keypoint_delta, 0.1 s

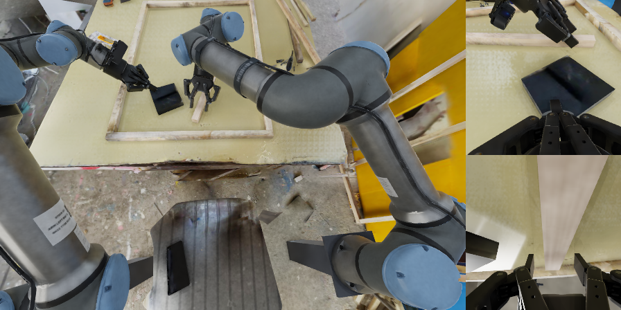R -101 642 457, -17 65 -74, 97 -2 -25, 55. L -284 637 538, 77 63 -12, -11 -6 -99, 0. Camera 648, 5 93 38, 100 -5 0

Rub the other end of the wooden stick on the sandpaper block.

R494467488506531530515531529 L500500500500500501500500501
